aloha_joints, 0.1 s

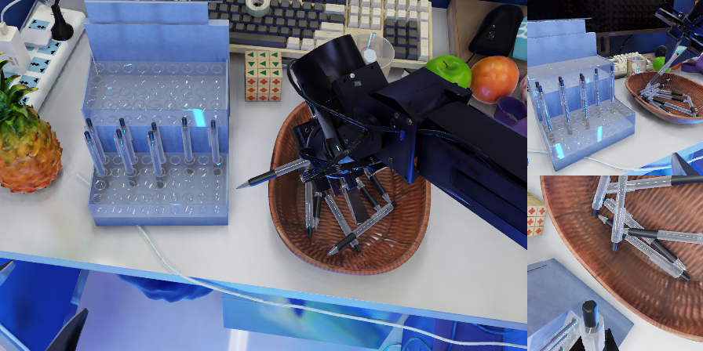R joints 31 100 84 -44 9 95, 397 -99 152, 48 12 -87, -79 -36 -49, 9. L joints -19 3 1 2 15 2, 216 185 185, 83 -55 -2, -55 -83 -1, 88. Camera -3 -1 724, 55 -5 -83, -4 -100 4
[-0.328, 0.055, 0.019, 0.040, 0.267, 0.029, 1.00, 0.543, 1.749, 1.474, -0.760, 0.161, 1.655, 0.10]

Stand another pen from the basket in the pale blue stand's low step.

[-0.328, 0.055, 0.019, 0.040, 0.267, 0.029, 1.00, 0.633, 1.768, 1.481, -0.663, 0.266, 1.541, 0.00]
